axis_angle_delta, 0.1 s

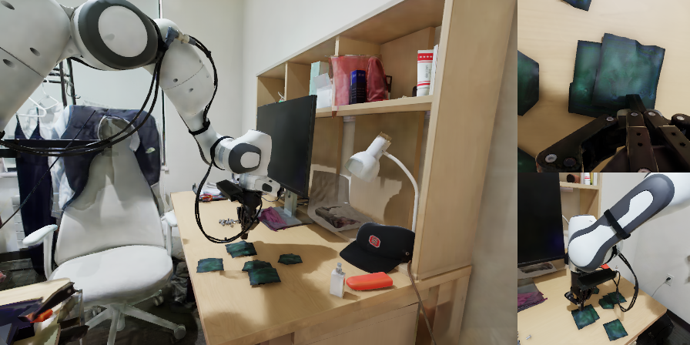R 624 117 45, -9 10 -99, 15 99 8, 0. Camera 191 -551 390, 58 80 -16, 81 -59 2

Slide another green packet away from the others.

position: 0.0 0.0 -0.2; rotation: 0.62 0.74 0.25 0.1; gripper: 0.0
